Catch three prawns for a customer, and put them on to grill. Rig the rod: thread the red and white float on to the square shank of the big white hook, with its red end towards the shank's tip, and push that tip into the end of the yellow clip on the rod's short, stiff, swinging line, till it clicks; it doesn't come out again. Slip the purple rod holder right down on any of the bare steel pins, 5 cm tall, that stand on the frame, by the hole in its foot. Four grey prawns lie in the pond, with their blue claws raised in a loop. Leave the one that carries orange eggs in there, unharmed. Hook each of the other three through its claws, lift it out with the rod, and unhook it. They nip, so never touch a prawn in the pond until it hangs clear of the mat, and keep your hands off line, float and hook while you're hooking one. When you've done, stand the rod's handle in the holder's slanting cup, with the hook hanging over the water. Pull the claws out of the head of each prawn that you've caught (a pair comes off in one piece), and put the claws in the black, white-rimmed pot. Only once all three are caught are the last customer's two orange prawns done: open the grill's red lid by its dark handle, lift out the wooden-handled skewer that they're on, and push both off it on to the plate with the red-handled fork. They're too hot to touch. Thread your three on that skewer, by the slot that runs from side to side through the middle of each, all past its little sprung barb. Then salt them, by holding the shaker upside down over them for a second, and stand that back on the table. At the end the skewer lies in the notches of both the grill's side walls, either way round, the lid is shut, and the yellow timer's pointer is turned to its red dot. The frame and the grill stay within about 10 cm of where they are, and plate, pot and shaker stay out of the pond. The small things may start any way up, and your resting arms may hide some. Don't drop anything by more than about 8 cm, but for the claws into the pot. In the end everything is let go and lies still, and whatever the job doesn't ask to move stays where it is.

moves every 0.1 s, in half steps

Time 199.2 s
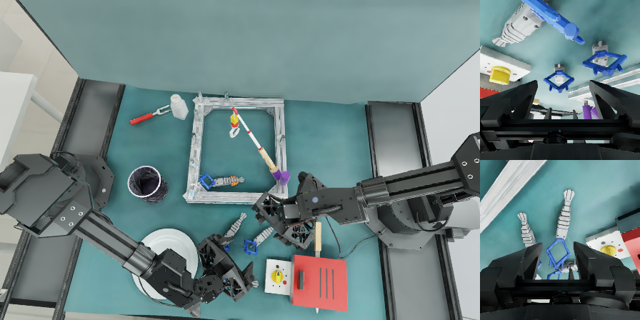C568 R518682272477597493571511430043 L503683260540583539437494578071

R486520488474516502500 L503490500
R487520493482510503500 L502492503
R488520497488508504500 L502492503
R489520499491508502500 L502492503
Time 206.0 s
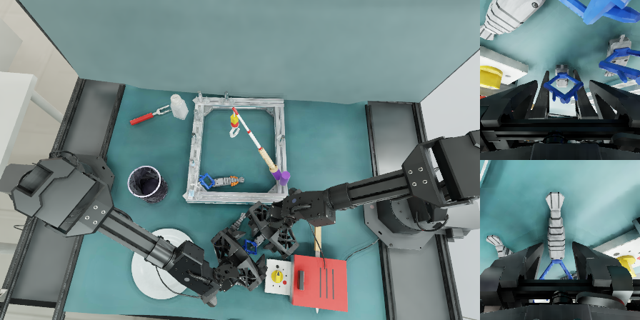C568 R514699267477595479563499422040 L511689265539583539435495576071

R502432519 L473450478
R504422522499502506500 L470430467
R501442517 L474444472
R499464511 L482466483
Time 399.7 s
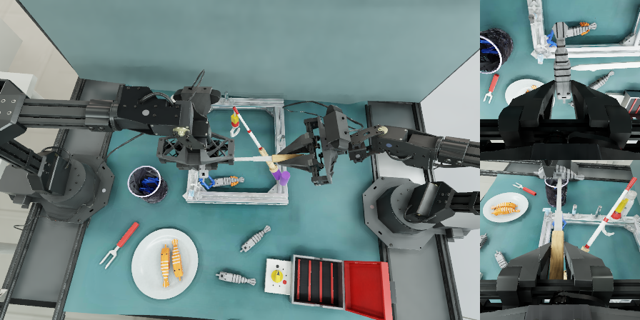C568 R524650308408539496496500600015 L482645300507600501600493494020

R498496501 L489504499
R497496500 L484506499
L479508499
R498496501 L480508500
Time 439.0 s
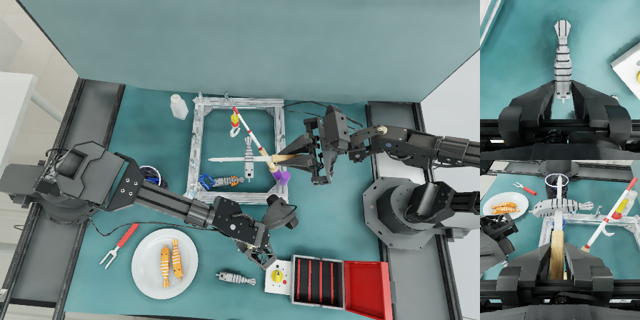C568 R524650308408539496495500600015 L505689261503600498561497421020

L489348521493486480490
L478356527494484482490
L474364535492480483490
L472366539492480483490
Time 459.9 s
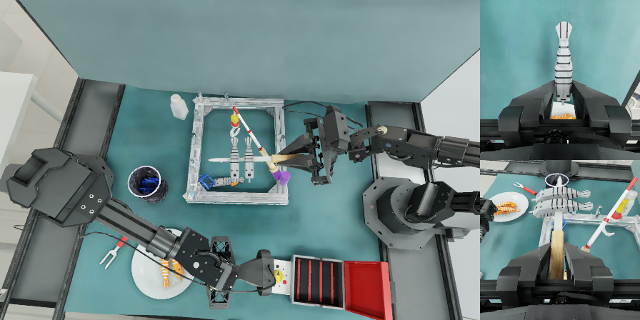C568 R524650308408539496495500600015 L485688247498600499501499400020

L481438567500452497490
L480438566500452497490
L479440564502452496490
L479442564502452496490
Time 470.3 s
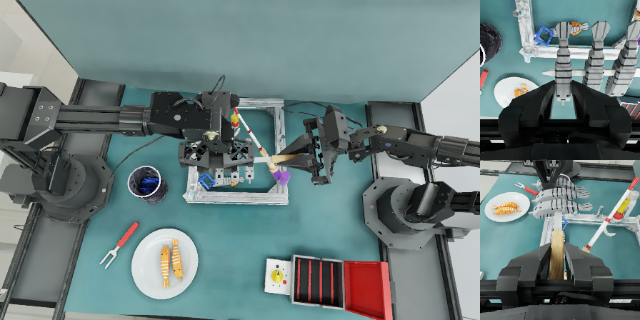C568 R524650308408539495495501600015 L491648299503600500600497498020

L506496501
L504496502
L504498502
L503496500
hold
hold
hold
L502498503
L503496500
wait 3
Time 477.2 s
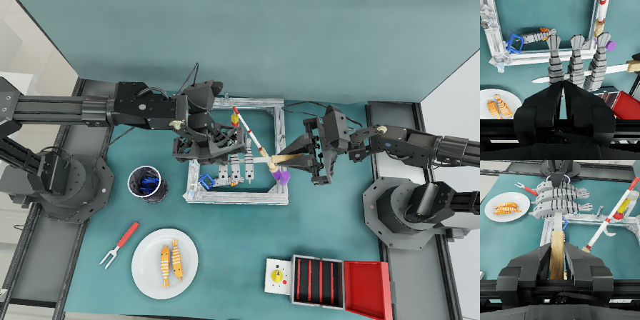C568 R524650308408539495495501600015 L494644303534594500594466500000

L485476504
L481466505
L478454504
L485460504
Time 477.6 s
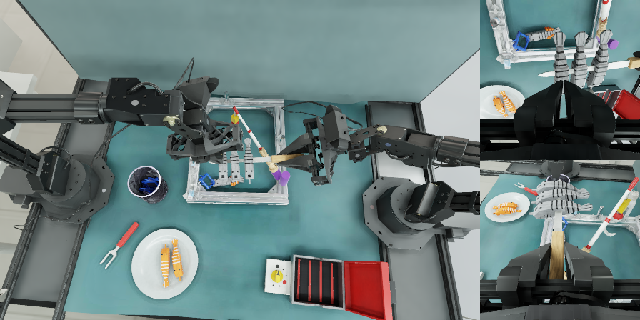C568 R524650308408539495495501600015 L492640303532595500595468500000

L491476504
L495486504
L498488504
L498488504
L498488504
L498490504
L498490504
L498490504
L498490504
L498490504
L500490503
L500488503
L498490504
L498488504
L480498493
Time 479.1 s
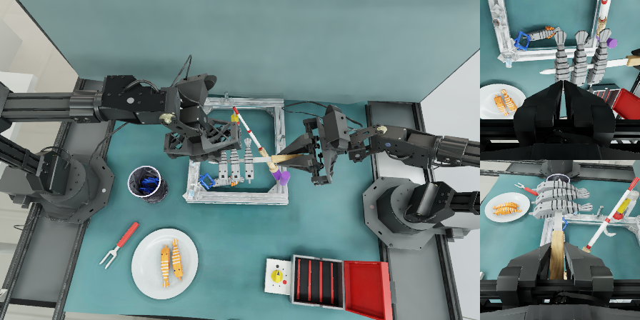C568 R524650308408539495495501600015 L491639303532595500595468500000

L461508482
L464526482
L475542484
L492546493
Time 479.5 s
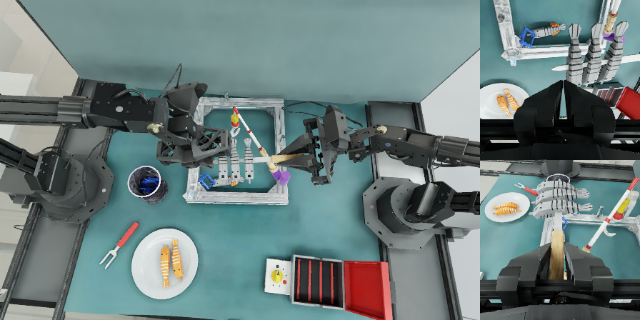C568 R524650308408539495495501600015 L487643300534594500594466500000

L502544499
L511530501
L518522501
L523518500
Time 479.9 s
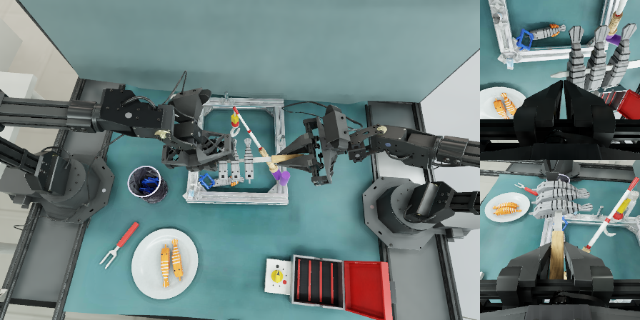C568 R524650308408539495495501600015 L489647300534594500594466500000

L530506500
L533504500
L531504501
L521502501
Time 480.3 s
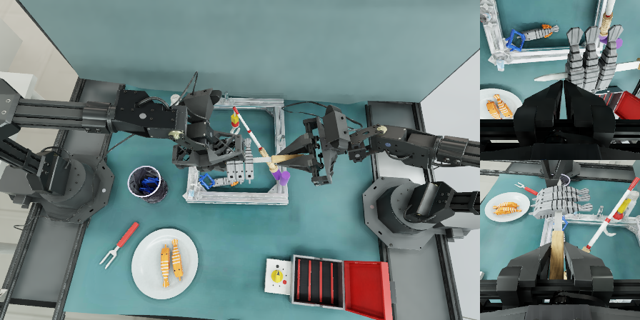C568 R524650308408539495494501600015 L494647300533594500594467500000

L510502500
L490492497
L475480497
L472452499
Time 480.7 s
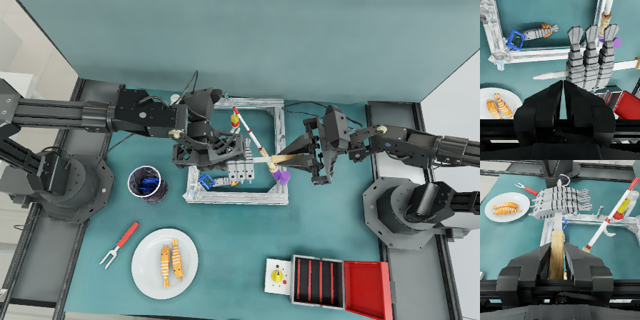C568 R524650308408539495495501600015 L493646300533594500594467500000

L473432498
L483448498
L494466499
L499484498
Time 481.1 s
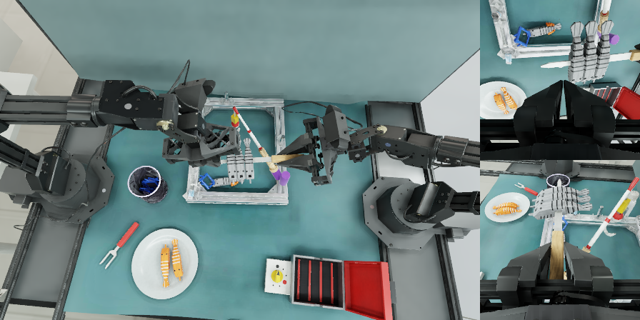C568 R524650308408539495495501600015 L490639300532595500595468500000

L498488497
L499488498
L499490498
L499492498
L499492498
L499490498
L499492498
L499490498
L499488498
L498492501
L497488500
L499492498
L499490498
L499490498
L498488501
L499490498
R485514477500486500490 L487464503504502495540
R469526453502474499490 L475438507505504494540
R467524450500472500490 L474432505507504492540
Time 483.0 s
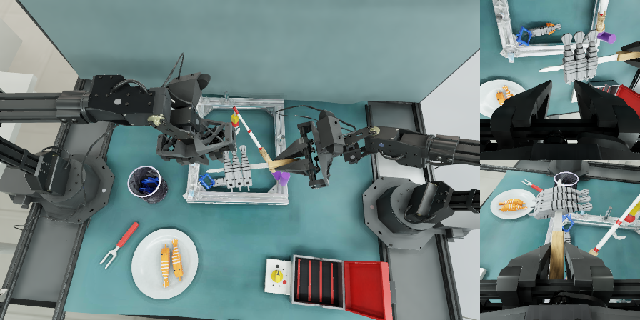C568 R521653304409540487486501599015 L488634301533594502594467499036

R463526442497468500490 L475462517516510488538
R459530440497466500490 L477492525523516485525
R463528445498470501490 L477508525522516486511
R463528442498468501490 L477520525523518487500
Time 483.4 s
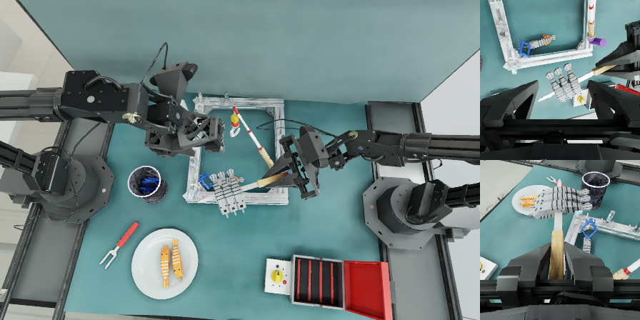C568 R515658295414540470468501595015 L485631304542590509591459489068

R459528440498466501490 L476526528527520487500
R464522447498468501490 L479524526524516489500
R465526441500466500490 L478524527526518488500
R463528438500464500490 L477526530529520488500
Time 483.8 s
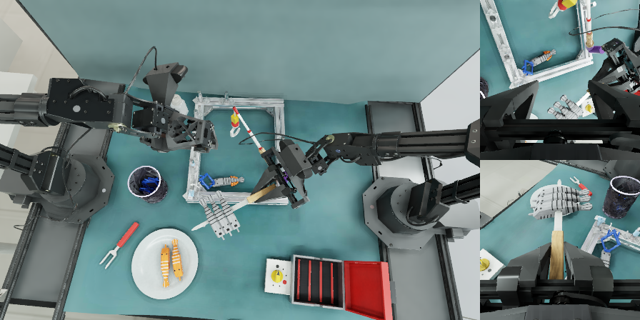C568 R509663286421540454450503587015 L481635309551585517585454474068

R467526444500468500490 L479524526526518491500
R482512463498480501490 L477528530528520491500
R493502485500492503490 L473534533531524488500
R498496494 L470536540536528488500
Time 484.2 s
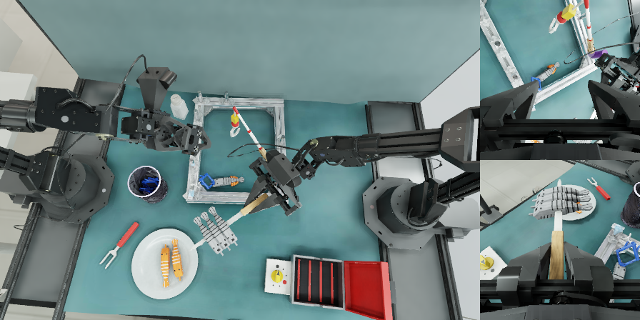C568 R506666281427540445442503581015 L477639313560577523577453456068

R501498494 L470538546539528488500
R501494494 L468540547540526490500
R499494496 L467542546538528491500
R498494494 L467542546540528492500
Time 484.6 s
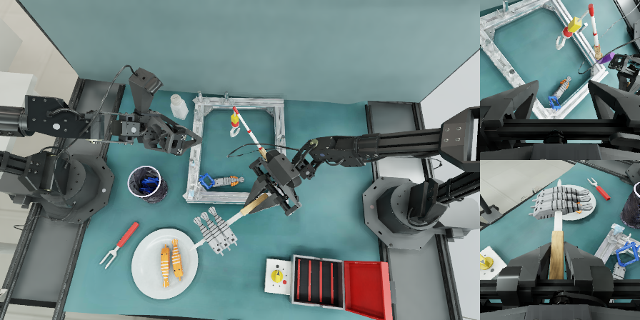C568 R506666281426540445441503581015 L472645321570565528564460435068

R501494494 L466546548539526495500
R499496496 L464548548540526497500
R501496494 L464548548540528497500
R501496494 L460552550540528500500
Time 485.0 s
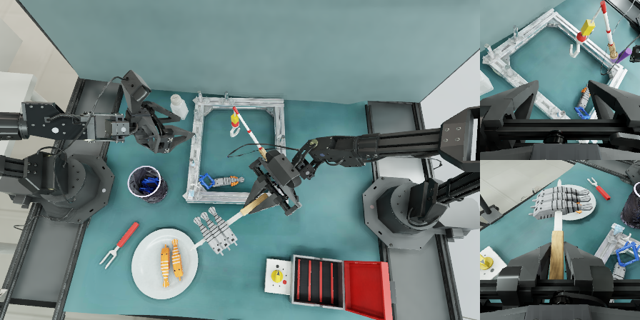C568 R506666281427540445441503581015 L466651330578555531551475417068

R499492496 L457556553540526502500
R501496494 L454558555535524506500
R501496494 L453560554533524507500
R501494494 L462556539523520510500
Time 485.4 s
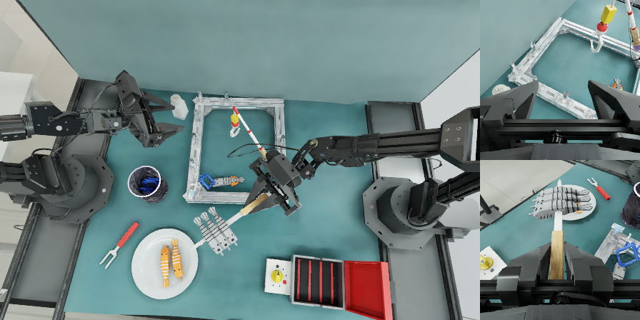C568 R506666281427540445441503581015 L459658341582548532539495408068

R501494494 L462556536516520508500
R501494494 L459562539513522510500
R501494494 L452566549512522509500
R501494494 L463552531506514508500
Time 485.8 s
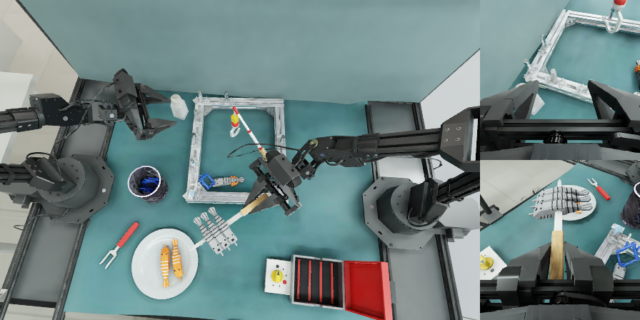C568 R506666281426540445441503581015 L452666350584547527527507404068

R499494496 L465550527498516501500
R499496496 L465554530496522498500
R500496497 L454558545495522496500
R500496497 L467540536495516496500
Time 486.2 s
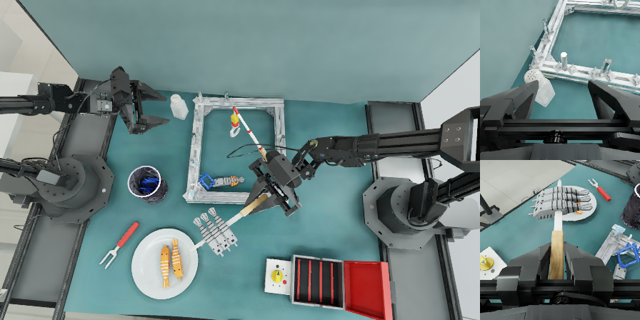C568 R506666280427540445441503581015 L446674357586547517516506402068

L471536535493520490500
L471538535491524484500
L468536537491520482500
L470532530493520480500
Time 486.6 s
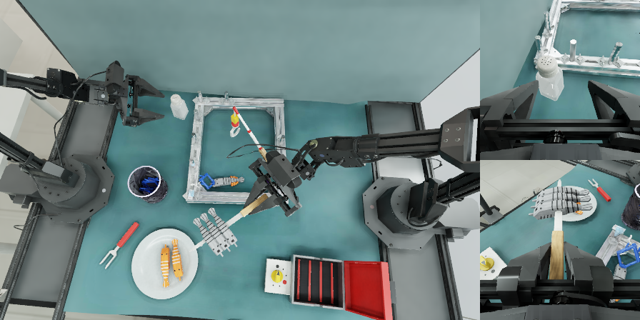C568 R506666280427540445441503581015 L441679364591541504503502400068

L477526523494520482500
L480520520495518484500
L485518514495514484500
L489512506496510488500
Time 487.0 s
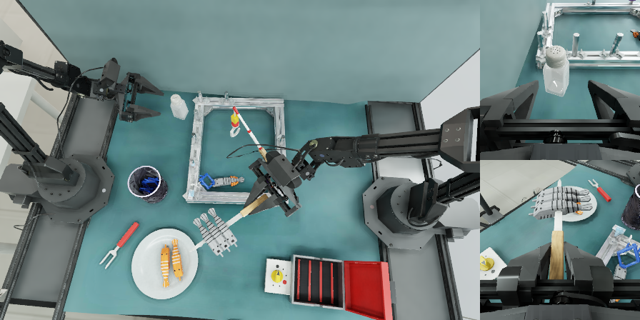C568 R506666280427540445441503581015 L438683368594533493493500400068

L495510504497506490500
L501510502498506491500
L504512505497506490500
L504512505497508490500
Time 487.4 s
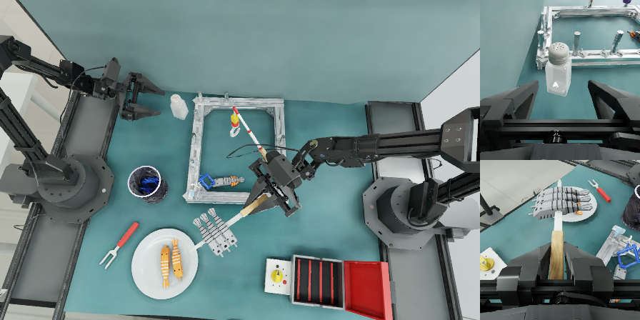C568 R506666280427540445441503581015 L439685370595528489488500401068

L504512505497508490500
L504508502498506491500
L502504499498502494500
L501502494
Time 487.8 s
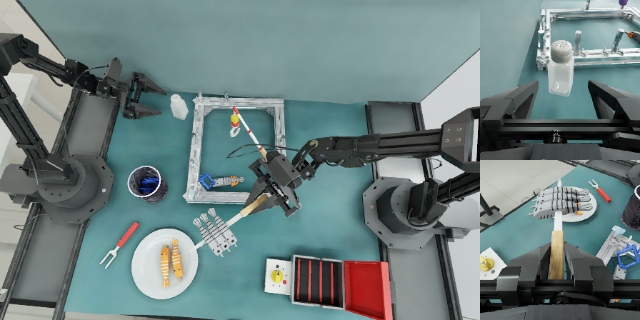C568 R506666280426539445441503581015 L439686371596525486485500401068

L499500496
L500500493
L501498494
L500500493
L500500493
L500498493
L501498494
L500500493
L500500493
L500498493
L500500493
L500500493
L522506493
L539512495496502495500
L545514493496504495500
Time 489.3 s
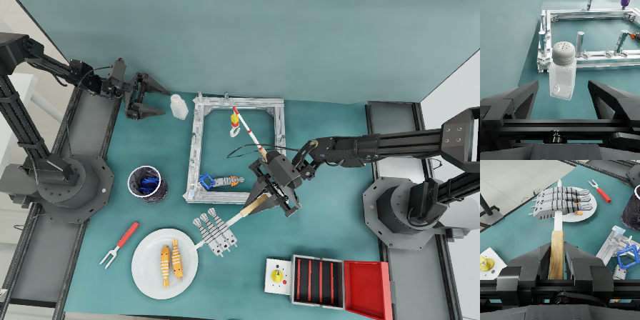C568 R506666280426539445441503581015 L443688371596524485484500401068

L541512491
L532508493
L526508495
L521506494
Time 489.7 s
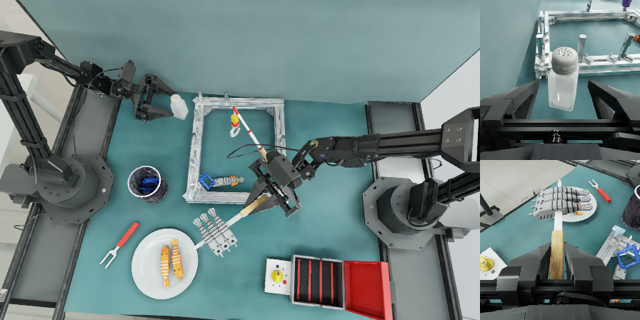C568 R506666280426539445441503581015 L449689371596524484484500401068

L515506493
L515504493
L515504493
L517504492
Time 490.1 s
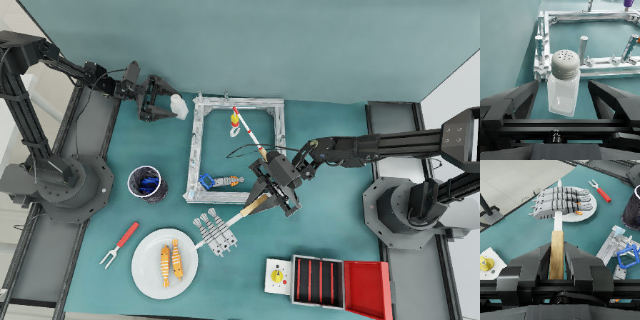C568 R506666280426540445441503581015 L451690371596524484484500401068

L516504491
L508504494
L504502495
L500500497499498498460
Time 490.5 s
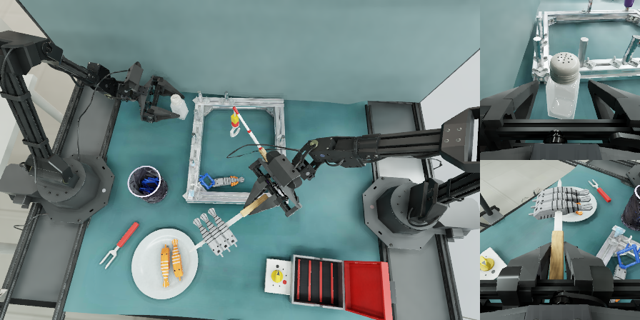C568 R506666280427540445441503581015 L453690370596524484484500401061

L501500494499498498460
L501500494499500498470
L500500493499500498485
L500500493499500498485
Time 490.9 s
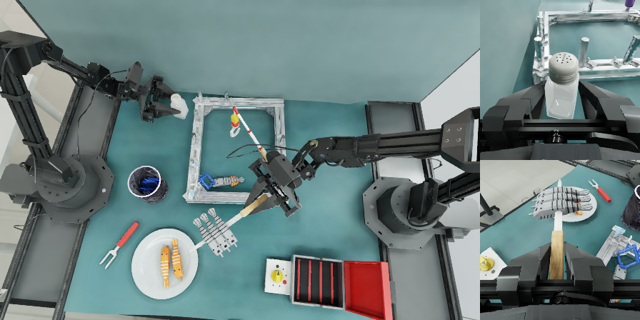C568 R506666280427540445441503581015 L453690371596524484484500401040

L500500493499500498485
L500500493
L499500496
L500500493
L498500494
L498500494
L500500493
L501500492
L500500493
L498500494
L498500494
L500500493
L501500492
L498500494
L500502493
L498466491
L500430490
L511404459499506496490
L521404426500512493490
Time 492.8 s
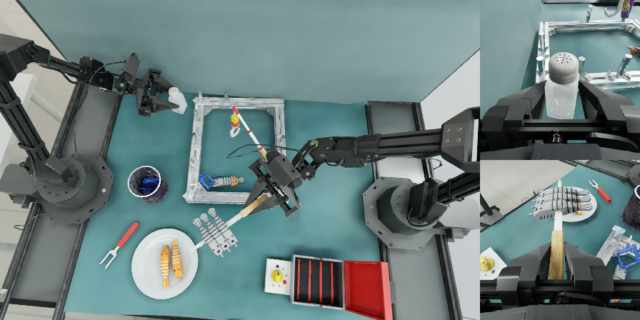C568 R506666280427540445441503581015 L454680369596524483482500402040

L527424407497516492490
L525440408497514492490
L523452415497514492490
L517464437495508494490
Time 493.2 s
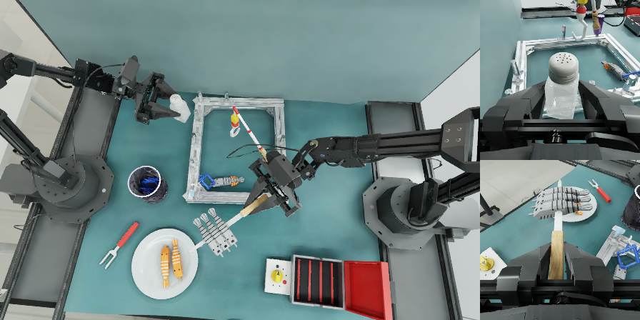C568 R506666280427540445441503581015 L459670355594521474473500404040

L516466435495508494490
L517464429495510494490
L521462419495512494490
L516470432495510494490
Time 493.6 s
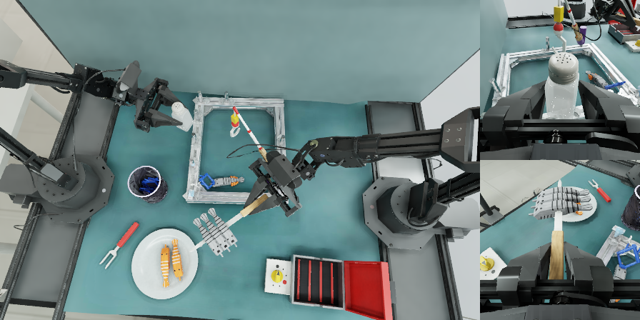C568 R506666280427540445441503581015 L462665344593519467466500406040

L516470435494508495490
L516470432494508495490
L519466420494512492490
L515474433494510495490
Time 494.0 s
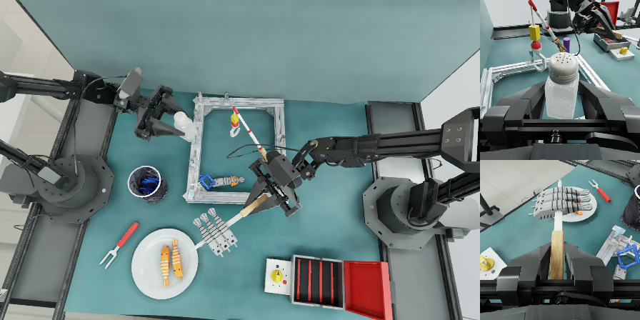C568 R506666280427540445441503581015 L466659333590516460460500408040

L515476433494508495490
L518474431494508495490
L520472421494512495490
L514478436495510496490
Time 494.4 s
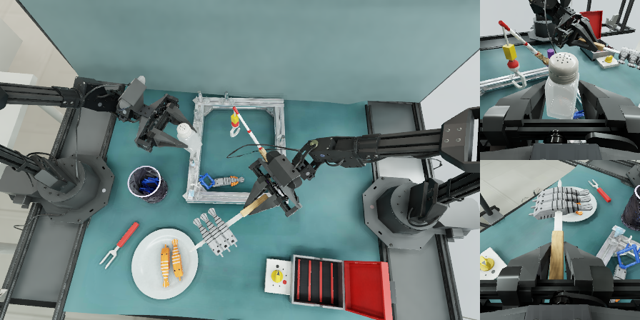C568 R506666280427540445441503581015 L470655322588513454454500411040

L513482437495508496490
L515478433494508495490
L519474420494512495490
L513482435493510498490
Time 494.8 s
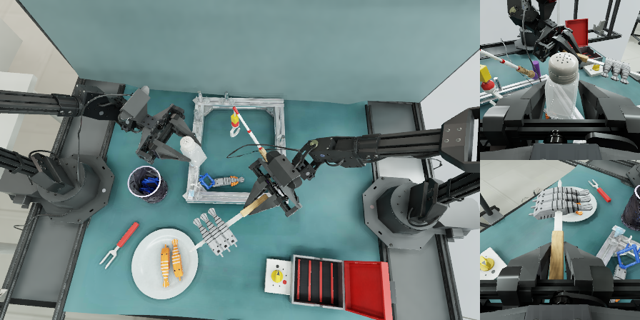C568 R506666280427540445441503581015 L473651311585511448448500415040

L514482439495508496490
L517480437494508495490
L520476424494512495490
L515480438495510496490
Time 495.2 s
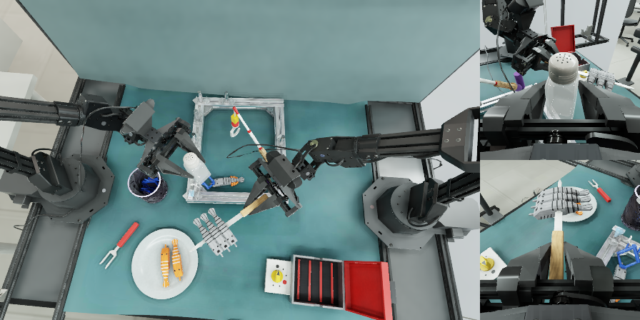C568 R506666280427540445441503581015 L476648299581509442442499419040

L518478441496508495490
L522474440495508494490
L525472428494512492490
L519476443497510492490
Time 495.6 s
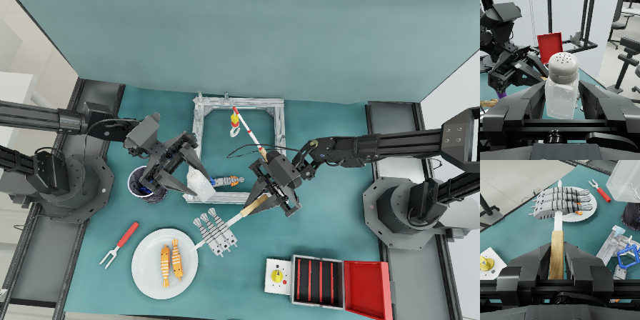C568 R506666280427540445441503581015 L480644288577506436436500423040

L522480443496510495490
L525484438496510495490
L528482428495512494490
L521488441496510495490
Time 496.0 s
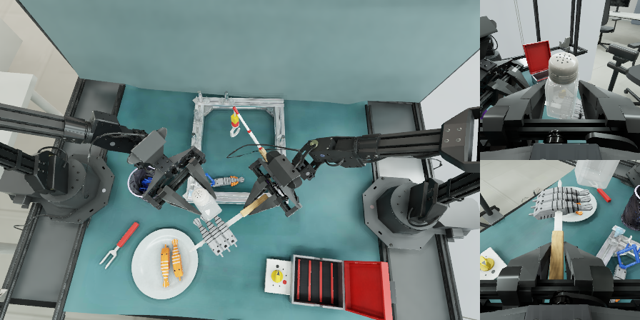C568 R506666280427540445441503581015 L483641277572503431431501428040

L518490451496508495490
L518494461498506497490
L518494461496506498490
L515492463498506497490
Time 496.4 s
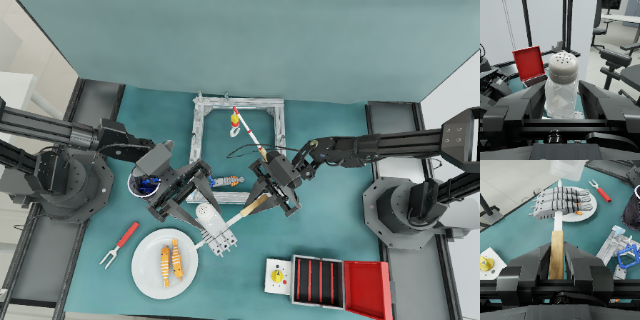C568 R506666280427540445441503581015 L486640269569501428428501431040

L512494473
L510496480498502497490
L509494483
L508496484496502498490
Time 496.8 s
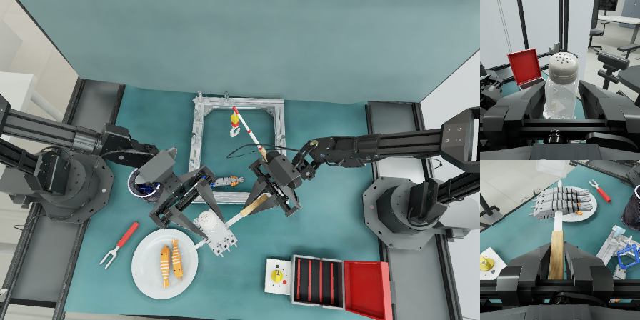C568 R506666280427540445441503581015 L487640266568501427427501432040

L508496484
L507498482498504497490
L506496488
L504496492
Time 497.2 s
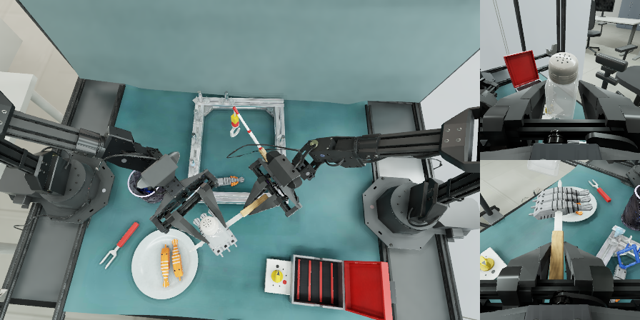C568 R506666280427540445441503581015 L488640263567500425425502433040

L502498496
L504496499
hold
hold
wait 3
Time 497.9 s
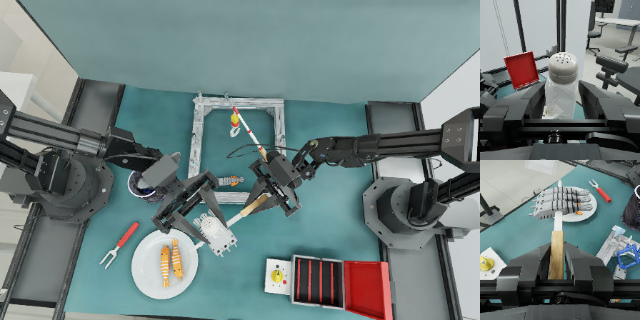C568 R506666280427540445441503581015 L489639263567499426426502433040

hold
hold
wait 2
L498502501531500468490
L500500500564500436490
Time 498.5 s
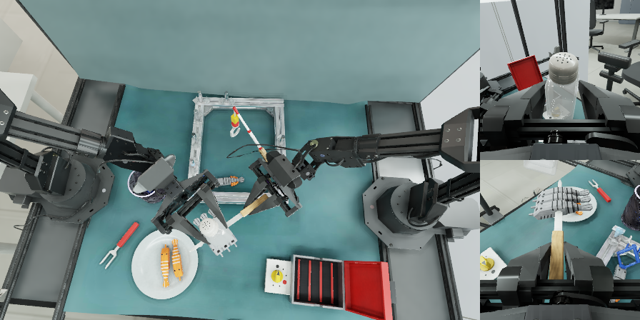C568 R506666280427540445441503581015 L489639264566499425427520435040

L499502498579500419490
L498502501581498418490
L500502500582498417490
L498504501581498418490
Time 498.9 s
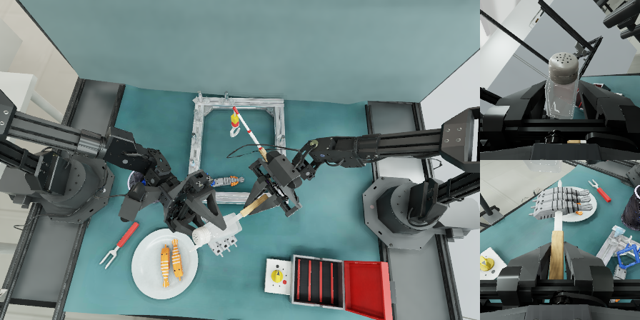C568 R506666280427540445441503581015 L491639265567502426458584465040

L497502500581500418490
L498504501581498418490
L497506500582498420490
L497506500580500421490
